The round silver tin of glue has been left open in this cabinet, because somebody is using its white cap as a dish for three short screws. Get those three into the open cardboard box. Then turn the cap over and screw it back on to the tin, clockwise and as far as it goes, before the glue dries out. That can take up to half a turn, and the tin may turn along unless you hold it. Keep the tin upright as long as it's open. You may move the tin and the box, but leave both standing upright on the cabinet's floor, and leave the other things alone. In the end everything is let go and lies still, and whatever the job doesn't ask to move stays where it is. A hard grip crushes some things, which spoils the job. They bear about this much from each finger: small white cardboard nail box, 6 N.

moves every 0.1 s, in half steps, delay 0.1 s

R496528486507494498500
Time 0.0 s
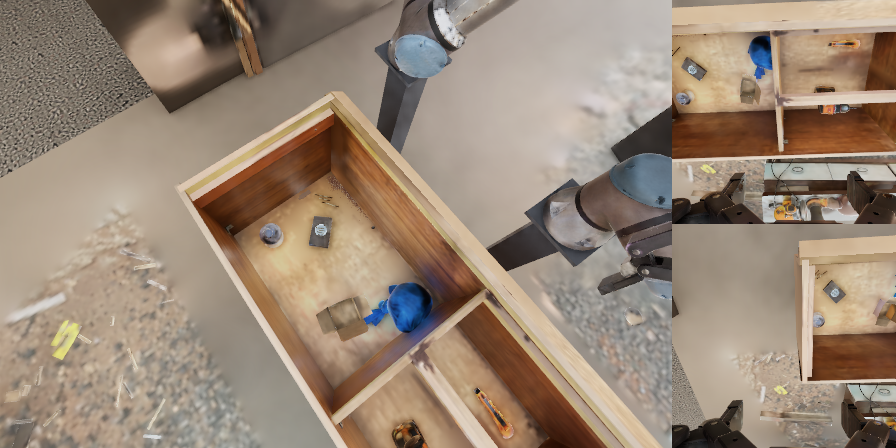C571 R470579407459588475554501416087 L570585253462589474555500416087

R492556472515486498500
R488602450527476494500
R485636432536468492500
R483662419542462489500
R483676413545460489500
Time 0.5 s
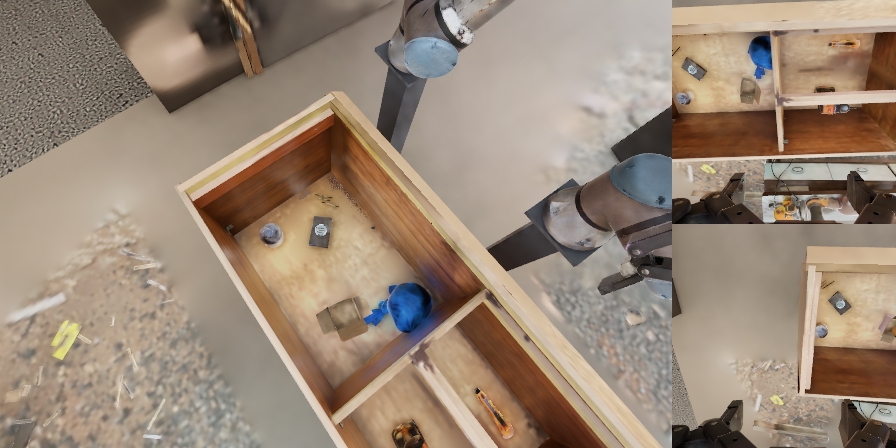C571 R468589402463591480561508421087 L570585253462589474555500416087

R481680412545460489500
R483678413543460487500
R483674416542462489500
R483672419540462487500
R482670420540464487500
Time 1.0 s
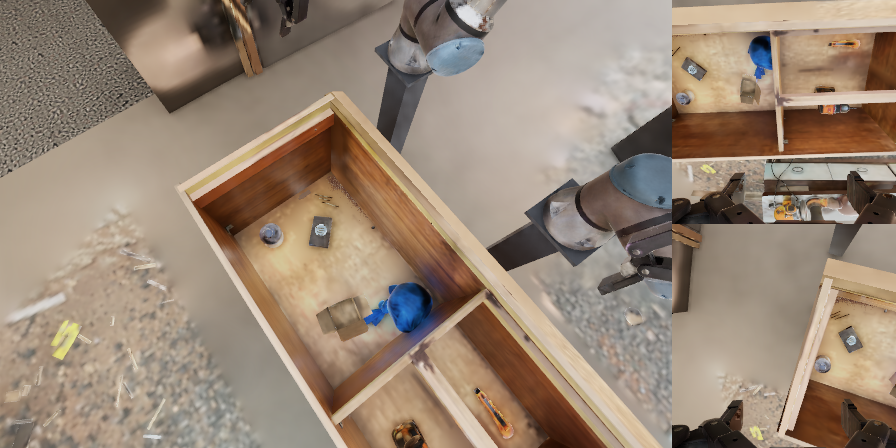C571 R465616389472596494577519439087 L570585253462589474555500416087

R482668420540464487500
R483668422537466488500
R483668422537466488500
R482668423535466488500
R482668423535466488500
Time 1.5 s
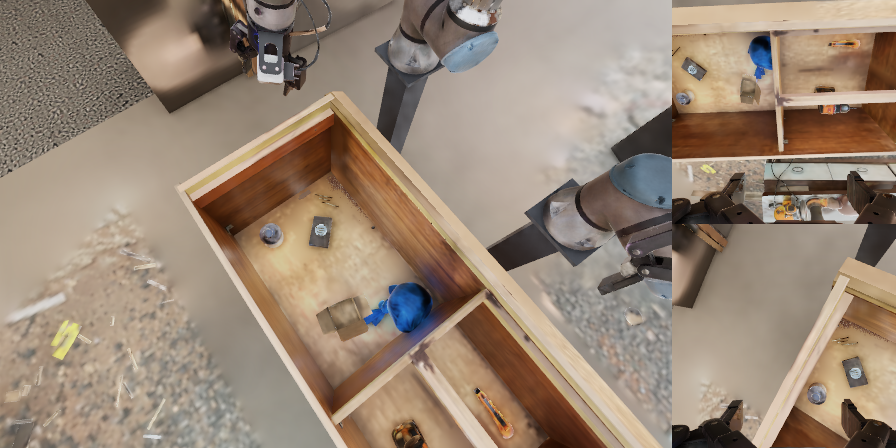C571 R462641377478597509588524459087 L570585253462589474555500416087

R481666425535466488500
R481666425535466488500
R481668425533466489500
R481668425533466489500
R481668428532466488500
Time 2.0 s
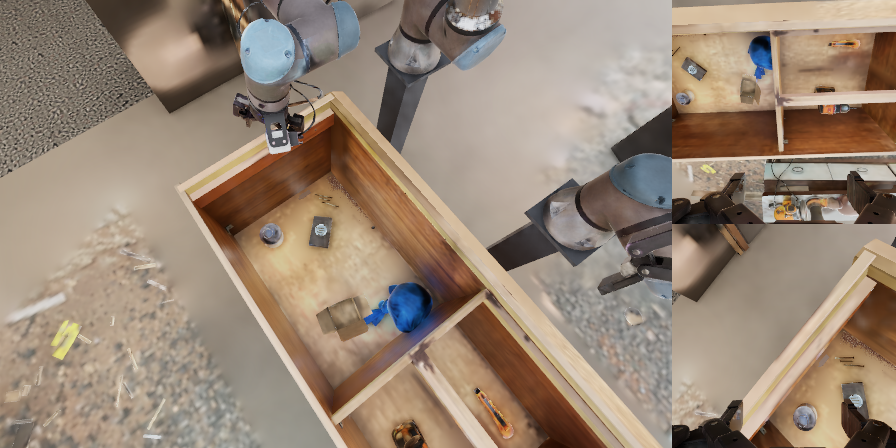C571 R459666366481595523595523479087 L570585253462589474555500416087

R480670429530466489500
R480670432530468489500
R479672433530468489500
R476674436529468488500
R476674439529470488500
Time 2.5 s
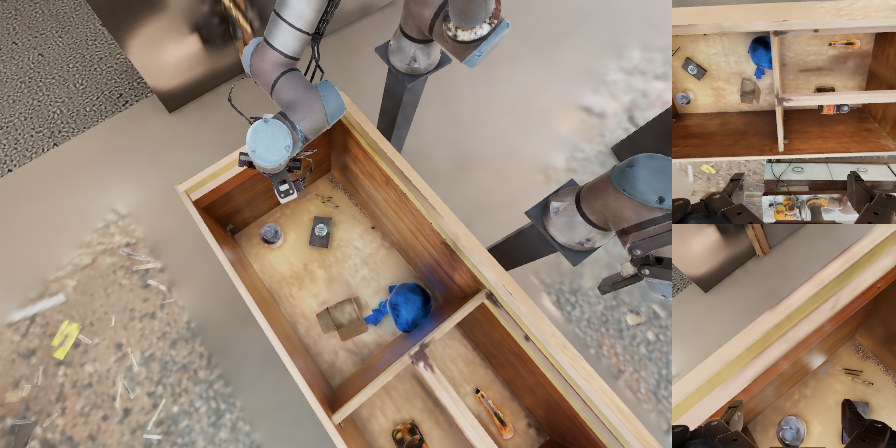C571 R456692355482592536598519500087 L570585253462589474555500416087

R472676444528470490500
R469678447528472490500
R467680453526472491500
R466680454525474490500
R464680456525474490500
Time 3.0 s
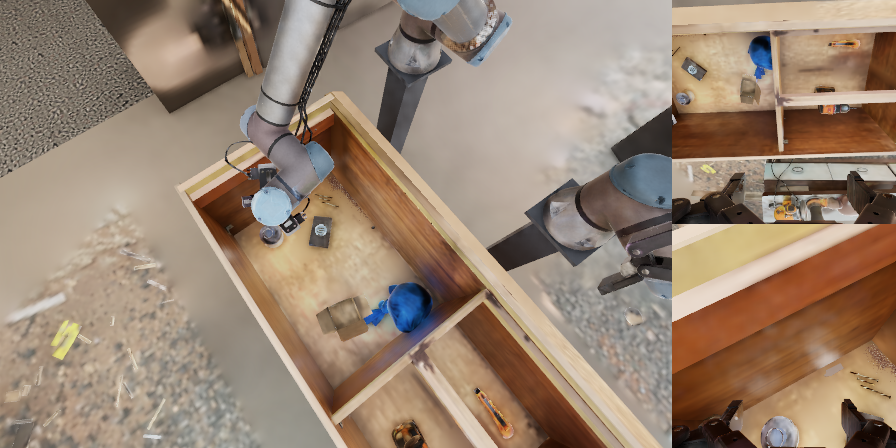C571 R452718347481587546598513517087 L570585253462589474555500416087

R465680458525474490500
R463680460526474491500
R465680461526474491500
R463680460527474494500
R460680460527474494500
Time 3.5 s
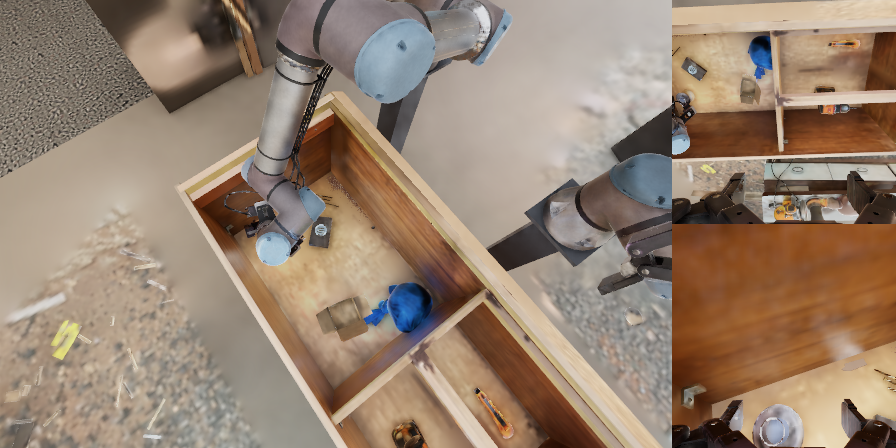C571 R446745341478581554595505531087 L570585253462589474555500416087

R473628471518482497500
R483576483511488499500
R492536493506494500500
R497514497
R500504500
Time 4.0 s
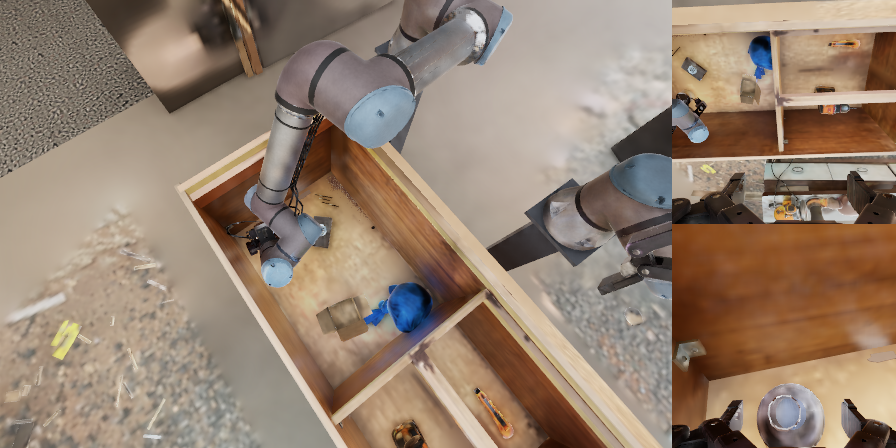C571 R442762337474577559592500540087 L570585253462589474555500416087

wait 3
R496516507
R495532514
R493558520
R490578523
R492602515
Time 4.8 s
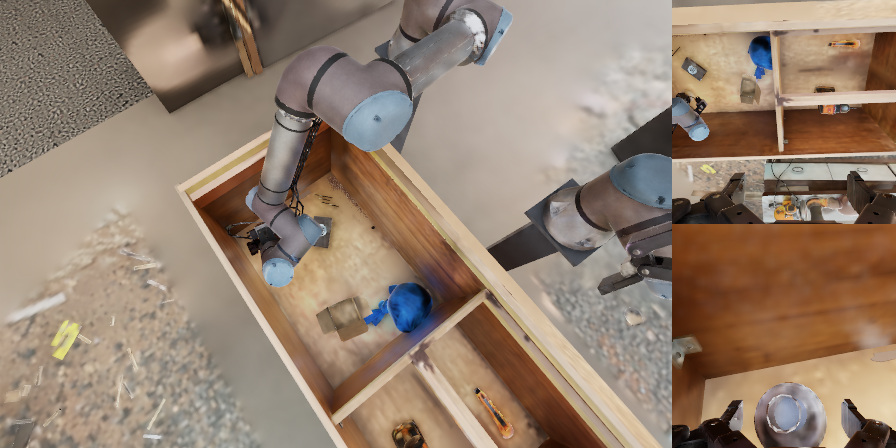C571 R442766338474576559591500540087 L570585253462589474555500416087

R495618506
R496590502
R497554500
R497526500500500500460
R499510502500500500460
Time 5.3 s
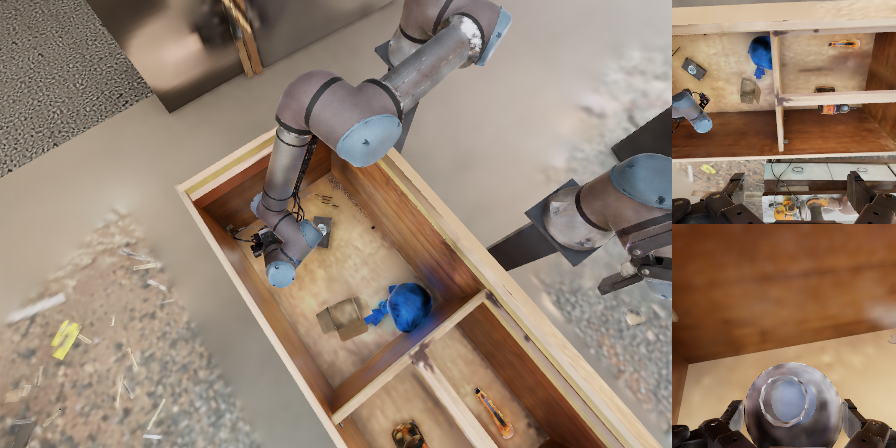C571 R441779339474576559591500540087 L570585253462589474555500416087

R499502502500500500460
R500500500
R500500500500500500460
R500500500500500500460
R505490497500500500460
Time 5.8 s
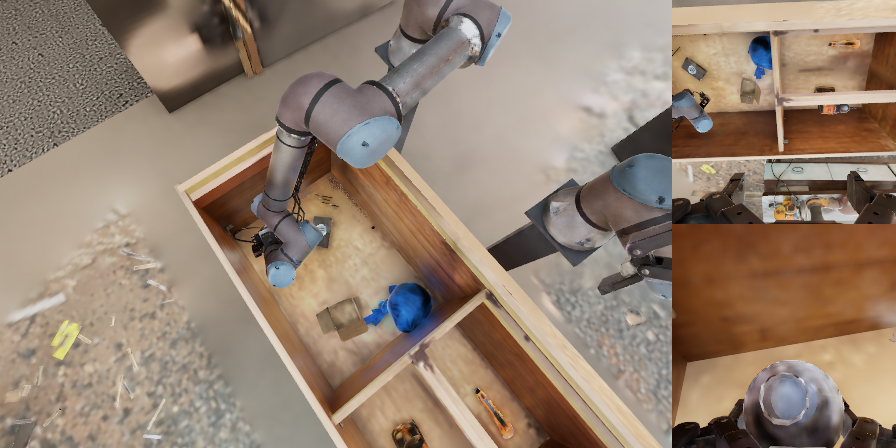C571 R441780339474576559591500541078 L570585253462589474555500416087

R512482495
R533476486
R551472478
R565480472
R574490469
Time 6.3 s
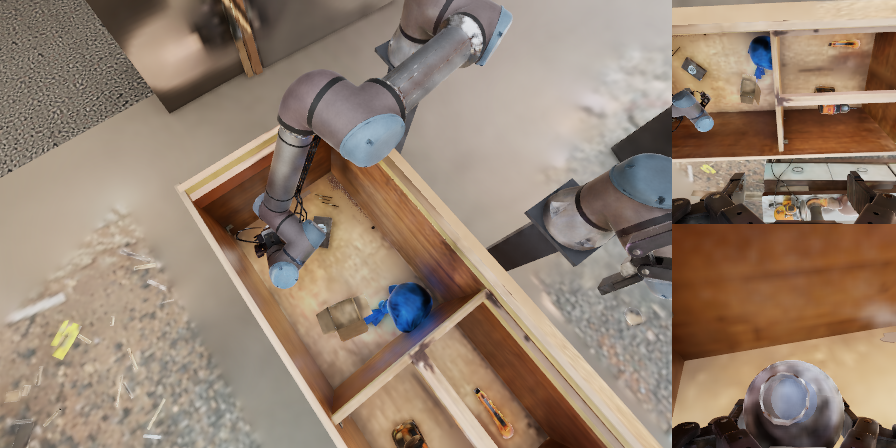C571 R445778338474576559591499541078 L570585253462589474555500416087

R562504475
R548514478
R526516488
R510518495
R504514498
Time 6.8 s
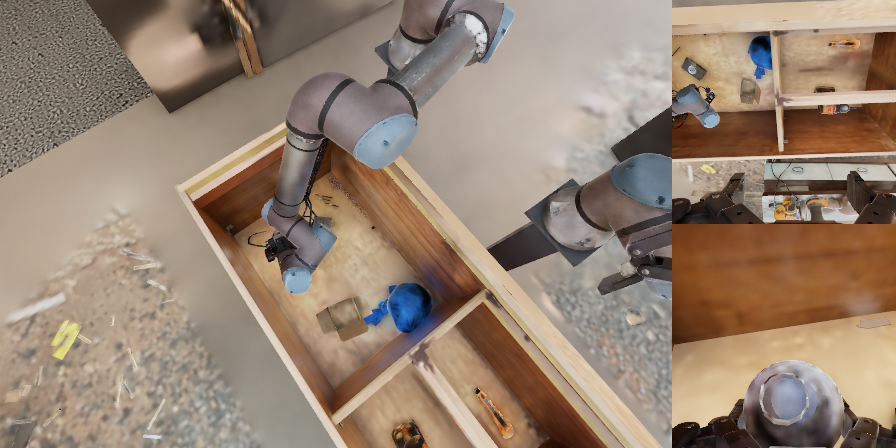C571 R453779335474576559591500541078 L570585253462589474555500416087

R500508500
R498502499
hold
R500500497500500500514
R500500497500500500509
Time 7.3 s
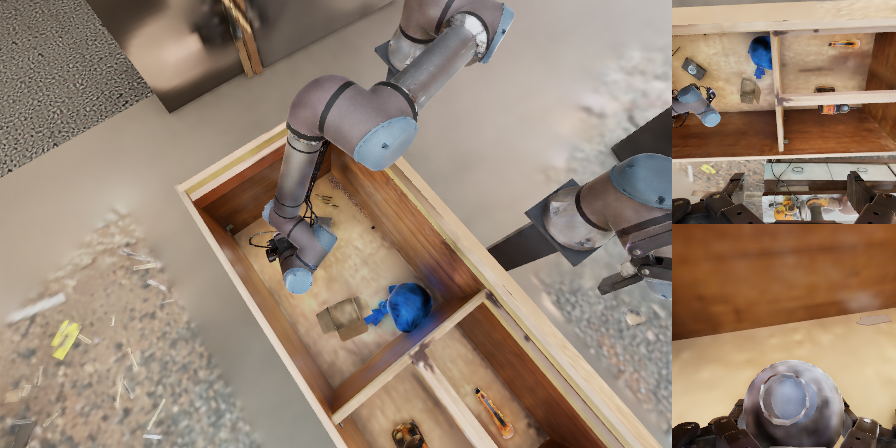C571 R453780335474576559591499541078 L570585253462589474555500416087

R500500497500500500509
R500500500500500500509
R500500500500500500509
hold
hold
